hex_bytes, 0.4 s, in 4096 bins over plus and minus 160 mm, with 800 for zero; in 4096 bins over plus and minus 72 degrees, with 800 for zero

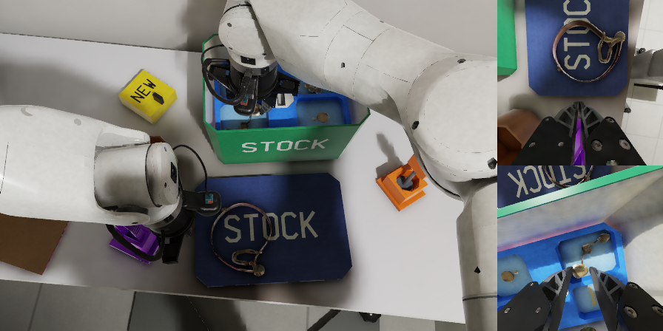R 11 687 413, 1 100 0, -98 0 22, 30. L -108 736 202, 14 99 1, 6 0 -100, 0. Camera 787, 0 92 40, 100 0 0

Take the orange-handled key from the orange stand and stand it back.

8276F75B17F17EB7A7A34A648DF7AD8558065B5E0A
